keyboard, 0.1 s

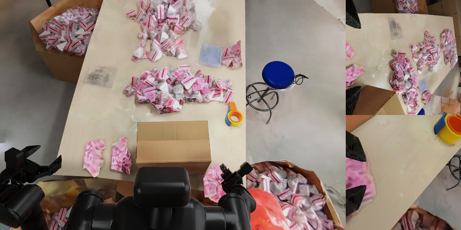R 325 1466 344, 12 86 49, 66 30 -69, 45. L -473 1001 320, 30 58 76, 92 4 -39, 95. Camera 1547, 1 90 43, 100 -1 0

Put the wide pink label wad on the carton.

R> a11 r5 s25 i5 e4 j4 z11
